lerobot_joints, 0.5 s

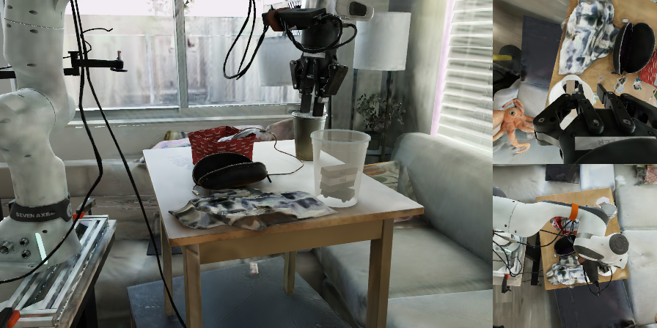R joints -11 11 -1 -89 -4 96 -40, 584 -143 188, -9 -4 -100, -48 88 1, 32. Camera 389 -972 327, 8 95 -29, 100 -8 0
{"j1.pos": -11.1, "j2.pos": 10.7, "j3.pos": -1.1, "j4.pos": -89.0, "j5.pos": -3.6, "j6.pos": 95.7, "j7.pos": -39.8, "grip.pos": 37}

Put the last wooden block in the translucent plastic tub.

{"j1.pos": -11.1, "j2.pos": 9.2, "j3.pos": -1.0, "j4.pos": -90.8, "j5.pos": -3.6, "j6.pos": 96.4, "j7.pos": -39.6, "grip.pos": 37}
